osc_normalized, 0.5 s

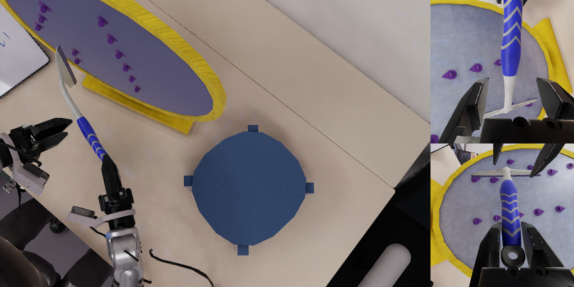R 315 -62 287, 60 80 3, 8 -10 99, 23. L 308 34 310, 82 -30 -49, -44 21 -87, 59. Camera 326 -310 1189, 16 12 -98, 62 -78 1

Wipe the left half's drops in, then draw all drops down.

[-0.013, 0.071, 0.035, 0.012, 0.021, 0.006, 1.00, -0.030, -0.023, 0.008, 0.066, -0.020, -0.016, -0.33]
